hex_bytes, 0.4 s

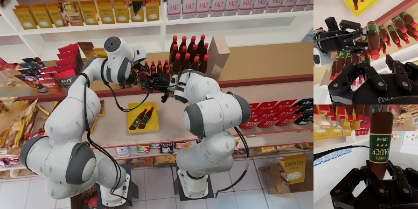R -90 934 673, -91 -1 42, -42 0 -91, 43. L -101 830 663, 21 91 37, -86 0 50, 46. Camera 1234, -1 88 47, 100 1 0

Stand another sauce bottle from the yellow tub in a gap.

7FB8138068038147FAF588017FC8D08008008007CC
